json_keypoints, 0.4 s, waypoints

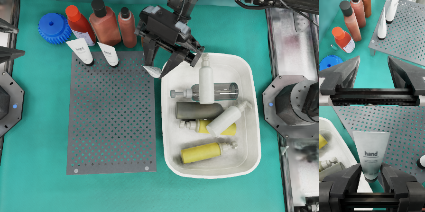R 53 -25 194, -62 37 -70, 51 86 0, 28. L 80 261 278, 26 -68 -68, -93 -36 0, 46. Camera -127 -8 691, 18 -5 -98, 0 -100 5
{"right": {"points": [126.7, -69.4, 277.9, 40.4, -45.8, 194.4, 65.1, -4.6, 194.3]}, "left": {"points": [48.9, 342.8, 359.8, 49.7, 248.9, 278.2, 111.3, 272.6, 278.1]}}

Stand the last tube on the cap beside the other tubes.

{"right": {"points": [166.7, -49.7, 269.9, 77.8, 6.0, 210.8, 90.2, 22.1, 210.9]}, "left": {"points": [48.9, 342.9, 359.7, 49.5, 248.8, 278.2, 111.5, 272.8, 278.0]}}
